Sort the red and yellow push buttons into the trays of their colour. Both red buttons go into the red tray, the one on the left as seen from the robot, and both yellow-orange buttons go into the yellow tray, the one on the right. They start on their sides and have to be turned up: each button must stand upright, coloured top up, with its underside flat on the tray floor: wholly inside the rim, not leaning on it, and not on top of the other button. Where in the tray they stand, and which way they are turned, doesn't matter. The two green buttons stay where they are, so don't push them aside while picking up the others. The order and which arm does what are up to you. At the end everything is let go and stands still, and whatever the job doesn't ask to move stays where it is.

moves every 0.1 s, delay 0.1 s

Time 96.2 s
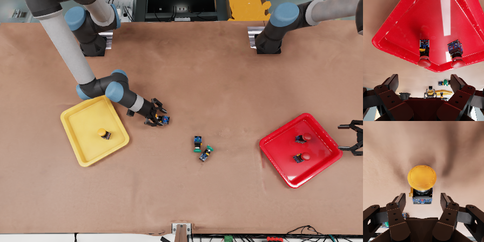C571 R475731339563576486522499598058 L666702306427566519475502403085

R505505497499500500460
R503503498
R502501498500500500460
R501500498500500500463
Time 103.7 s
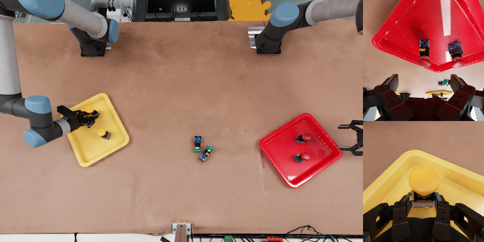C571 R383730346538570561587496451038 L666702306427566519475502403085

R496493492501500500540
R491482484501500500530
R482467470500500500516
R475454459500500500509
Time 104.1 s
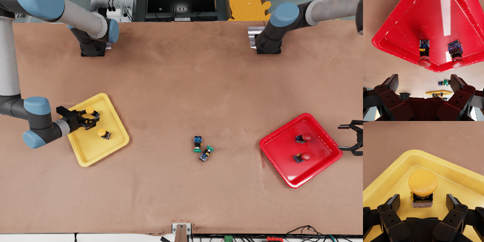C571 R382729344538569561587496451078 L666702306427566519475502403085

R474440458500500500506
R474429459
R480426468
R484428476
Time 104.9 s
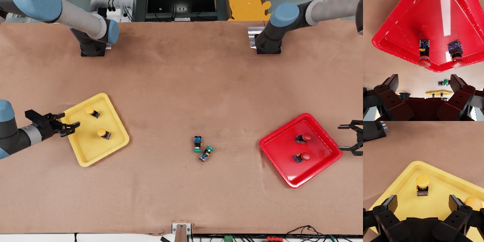C571 R374703330538569562587496451085 L666702306427566519475502403085

R499493499
R499495499
R499496500
R500498500
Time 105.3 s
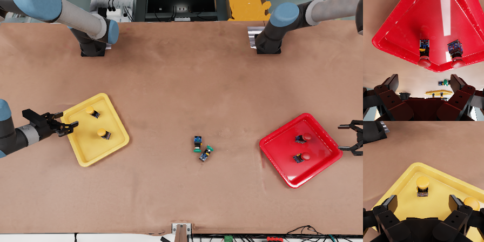C571 R374700330538569562587496451085 L666702306427566519475502403085

hold
hold
hold
hold
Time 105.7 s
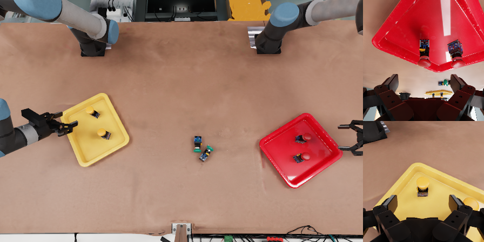C571 R373700330538569561587496451085 L666702306427566519475502403085

hold
hold
hold
hold
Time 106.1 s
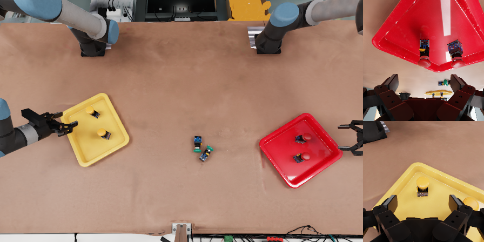C571 R373700329538569561587496451085 L666702306427566519475502403085

hold
hold
hold
hold
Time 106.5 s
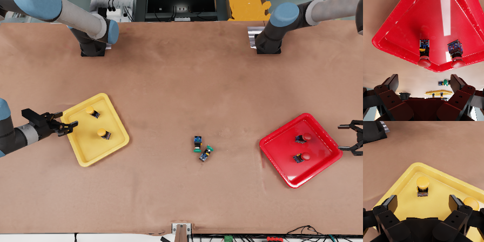C571 R373700330538569561587496451085 L666702306427566519475502403085

hold
hold
hold
hold
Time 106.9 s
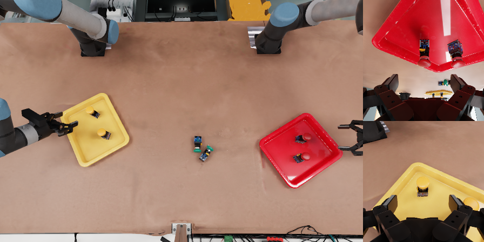C571 R373700330538569561587496451085 L666702306427566519475502403085

done
